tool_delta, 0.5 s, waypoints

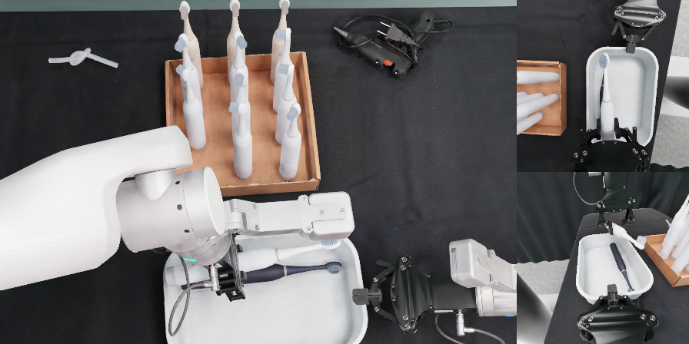R 125 902 199, -96 29 2, 3 1 100, 0. L -28 854 229, 20 98 8, 15 5 -99, 23. Camera 978, 0 93 37, 100 0 0

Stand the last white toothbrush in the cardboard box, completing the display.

R500500500500500500500 L462400462519566479487
